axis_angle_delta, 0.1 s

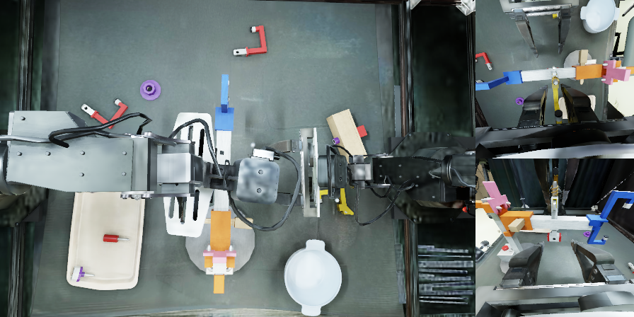R 6 -62 150, -3 98 -17, 100 3 2, 57. L 2 22 216, -4 -26 -96, -100 8 2, 28. Camera -3 -2 699, 7 -5 -100, 0 -100 5

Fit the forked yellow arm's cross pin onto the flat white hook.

right position: 0.0 -0.2 -0.5; rotation: -0.69 -0.72 0.10 6.1; gripper: 3.6
left position: 0.0 0.6 1.7; rotation: 0.69 -0.31 -0.65 0.3; gripper: 2.8
